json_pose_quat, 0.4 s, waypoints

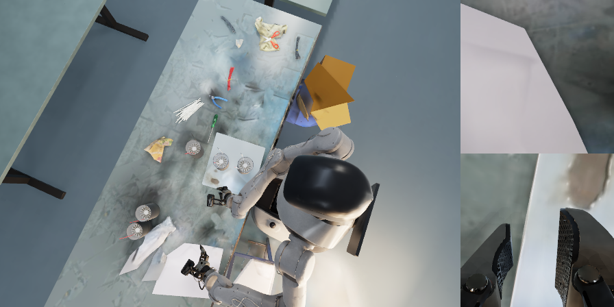R 383 128 36, 56 -13 -82, 31 -88 35, 26. L 374 504 149, 75 -13 -65, -17 -98 0, 120. Camera 319 90 1424, 7 -14 -99, -92 -39 -1
{"right": {"position": [0.383, 0.128, 0.036], "rotation": [0.130, 0.932, 0.206, 0.270], "gripper": 0.026}, "left": {"position": [0.374, 0.504, 0.149], "rotation": [0.037, 0.904, -0.079, 0.419], "gripper": 0.120}}

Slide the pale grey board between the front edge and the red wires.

{"right": {"position": [0.379, 0.129, 0.031], "rotation": [0.127, 0.936, 0.201, 0.260]}, "left": {"gripper": 0.121}}
